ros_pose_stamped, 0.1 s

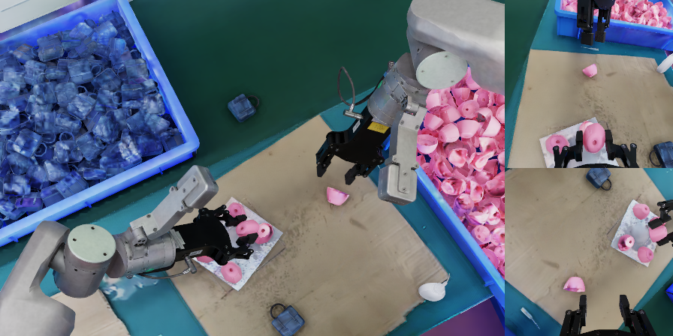R 380 -224 116, -12 48 -87, 54 77 34, 41. L 370 -58 77, -8 -82 -56, -97 -5 23, 28. Camera 169 26 1011, 29 -14 -95, -45 -89 0
right_pose: {position: {x: 0.3797, y: -0.2243, z: 0.1159}, orientation: {x: -0.261, y: -0.931, z: -0.220, w: 0.128}}
right_gripper: {position: 0.0412}
left_pose: {position: {x: 0.3701, y: -0.0581, z: 0.0773}, orientation: {x: 0.677, y: -0.567, z: 0.263, w: 0.388}}
left_gripper: {position: 0.0284}

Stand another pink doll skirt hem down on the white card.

right_pose: {position: {x: 0.3812, y: -0.2383, z: 0.1018}, orientation: {x: -0.289, y: -0.927, z: -0.193, w: 0.139}}
right_gripper: {position: 0.0415}
left_pose: {position: {x: 0.3782, y: -0.0463, z: 0.0773}, orientation: {x: 0.708, y: -0.572, z: 0.245, w: 0.334}}
left_gripper: {position: 0.0181}
